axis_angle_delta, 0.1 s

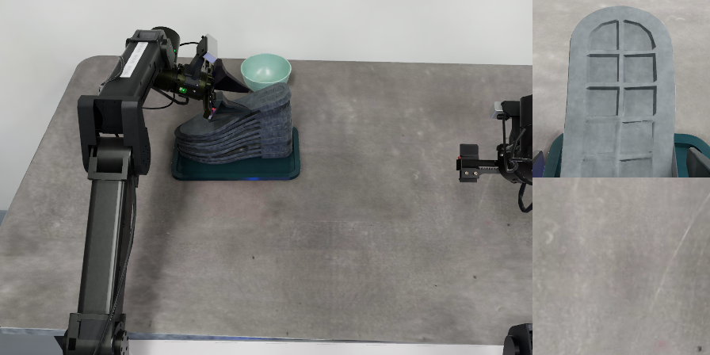R 329 -312 161, 64 -1 -77, -2 -100 -1, 87. L 531 124 140, 8 -90 -43, -100 -9 0, 63. Camera -318 63 822, 68 1 -73, 2 -100 0

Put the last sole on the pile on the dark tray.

right position: 0.0 0.0 0.0; rotation: 0.23 -0.14 0.96 0.1; gripper: 8.7
left position: -0.4 0.5 -0.1; rotation: 0.52 0.75 -0.42 0.2; gripper: 8.7
